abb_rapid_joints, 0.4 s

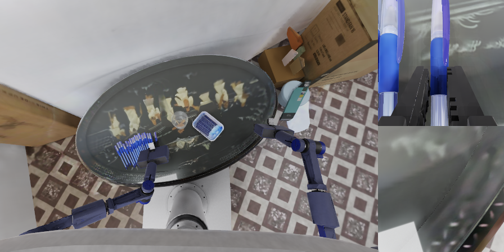R joints -94 78 97 -101 20 48 -3, 425 -400 68, 47 4 -88, -5 -100 -7, 81. L joints 73 88 -22 -57 62 56 -123, 322 182 19, 71 6 -70, 23 -96 15, 9. Base. Head 0 76. Camera 217 0 932, 22 0 -97, 2 -100 0
T_ROB_R: MoveAbsJ [-93.8,77.6,97.0,-101.1,20.2,48.2,-3.2], vmax, fine, tool0;
T_ROB_R: g_MoveTo 80.8;
T_ROB_L: MoveAbsJ [72.8,88.2,-22.5,-56.8,62.0,56.0,-122.6], vmax, fine, tool0;
T_ROB_L: g_MoveTo 9.0;
Set_base [0.0,0.0,0.0];
Set_head [0.0,75.8];

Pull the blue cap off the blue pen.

T_ROB_R: MoveAbsJ [-90.1,79.2,88.9,-99.1,17.5,52.8,12.0], vmax, fine, tool0;
T_ROB_R: g_MoveTo 81.5;
T_ROB_L: g_MoveTo 0.0;
Set_base [-0.1,0.0,0.0];
Set_head [0.0,75.7];
